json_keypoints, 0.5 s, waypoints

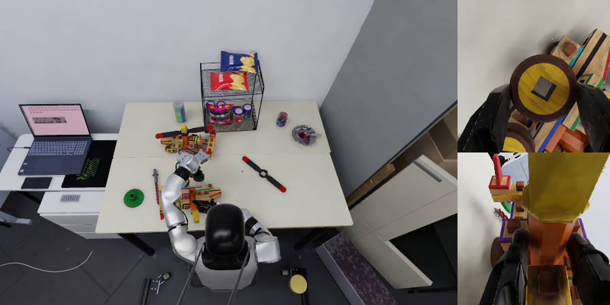R 230 138 95, 18 98 8, 37 -15 92, 28. L 355 129 134, 5 -23 -97, -65 -75 14, 51. Camera -157 8 1169, 53 -2 -85, -1 -100 2
{"right": {"points": [207.7, 21.0, 85.0, 220.9, 142.0, 73.1, 238.5, 135.0, 117.0]}, "left": {"points": [348.5, 156.9, 251.0, 331.7, 102.7, 139.5, 377.8, 156.0, 129.3]}}

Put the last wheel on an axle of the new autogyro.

{"right": {"points": [207.7, 20.8, 85.0, 226.2, 139.8, 85.9, 233.6, 136.8, 104.3]}, "left": {"points": [348.3, 140.3, 241.1, 337.9, 103.8, 126.2, 358.9, 125.6, 121.5]}}
